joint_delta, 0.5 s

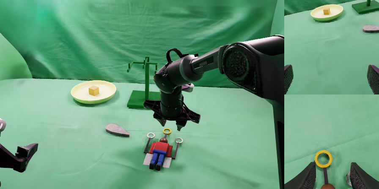R joints 36 111 -76 -27 42 70, 390 -87 61, 43 -5 -90, -26 -96 -7, 43. L joints -10 -1 1 11 21 -4, 171 281 119, 94 -10 -32, -15 -98 -16, 100. Camera -273 -99 511, 87 14 -47, 16 -99 0

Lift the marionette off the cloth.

R512557436477528549499
